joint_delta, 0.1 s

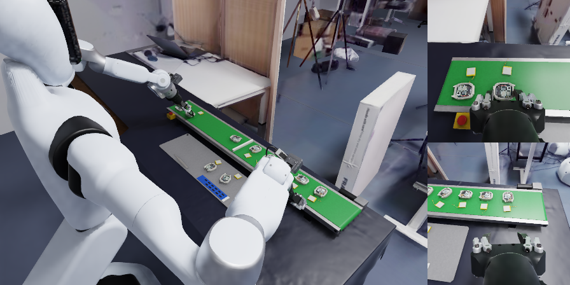R joints 14 9 -61 107 105 -34 23, 537 -378 125, 61 5 -79, 8 -100 0, 65. L joints -29 -34 84 -75 -115 29 -23, 677 400 75, 57 3 -82, 3 -100 -1, 48. Camera -115 -723 854, 53 62 -58, 76 -65 1

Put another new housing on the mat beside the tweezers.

R500500500500500500500501 L482509495489494517491485
